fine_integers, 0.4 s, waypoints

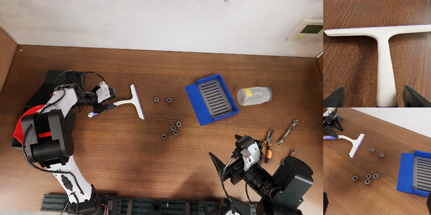R 190 -187 299, 73 51 -45, 57 -82 1, 95. L 429 233 58, 28 -66 -70, -94 -34 -5, 56. Camera 59 0 901, 38 1 -92, 5 -100 1
19001,-18671,29932,-23314,-7330,-14325,9480,42873,23298,5782,20912,-14929,9233,5550

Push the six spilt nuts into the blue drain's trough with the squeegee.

18998,-18666,29929,-23300,-7351,-14315,9480,41982,22291,3421,21071,-14501,8753,5486
